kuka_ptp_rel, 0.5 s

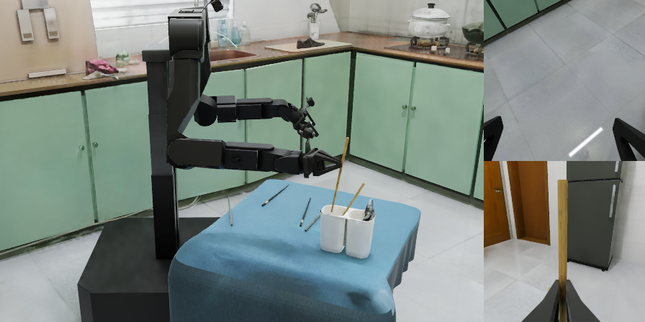R joints 1 23 -7 -86 -23 -19 -7, 568 -475 277, 89 -44 10, -44 -90 0, 6. L joints 6 -8 0 86 0 0 -36, 604 268 160, 82 9 -56, 0 -99 -15, 99. Torso joints 115. Base. Camera 261 -2027 856, 2 94 -34, 100 -2 0

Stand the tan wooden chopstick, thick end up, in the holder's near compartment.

R: PTP_REL {A1 -0.70, A2 -1.67, A3 0.27, A4 9.42, A5 -0.93, A6 3.45, A7 -9.27}
R: GRIP(0.0)
